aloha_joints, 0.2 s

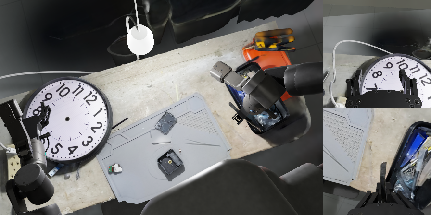R joints 70 68 -122 -117 111 33 -42, 210 -271 85, 0 0 -100, 33 -94 0, 8. L joints 13 13 2 -105 -11 37 -2, 467 238 151, 80 -9 -60, -12 -99 0, 72. Camera 106 35 1243, 19 -10 -98, -46 -89 0
[0.227, 0.228, 0.043, -1.834, -0.195, 0.646, -0.041, 1.00, 1.227, 1.190, -2.137, -2.047, 1.944, 0.575, -0.739, 0.12]

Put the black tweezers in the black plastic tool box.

[0.227, 0.228, 0.043, -1.834, -0.195, 0.646, -0.041, 1.00, 1.241, 1.248, -2.121, -1.991, 1.970, 0.585, -0.690, 0.01]
